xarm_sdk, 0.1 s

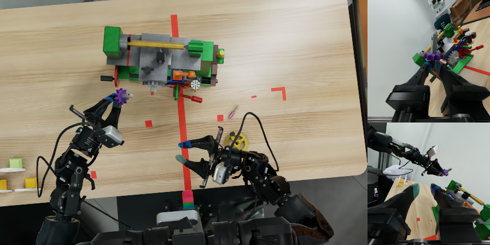R 204 9 279, 26 94 22, 85 -33 41, 24. L 346 149 308, 80 -58 -13, -52 -58 -62, 9. Camera 175 0 1470, 8 -1 -100, -9 -100 0
right.set_servo_cartesian([203.8, 9.0, 279.3, 61.9, -62.5, -170.3])
right.set_gripper_position(216)
left.set_servo_cartesian([345.8, 149.4, 307.6, -101.7, -50.4, -116.7])
left.set_gripper_position(85)

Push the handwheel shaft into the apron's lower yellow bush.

right.set_servo_cartesian([203.6, 9.0, 279.5, 61.9, -62.5, -170.2])
right.set_gripper_position(226)
left.set_servo_cartesian([329.8, 129.9, 305.7, -103.4, -46.3, -122.5])
left.set_gripper_position(0)
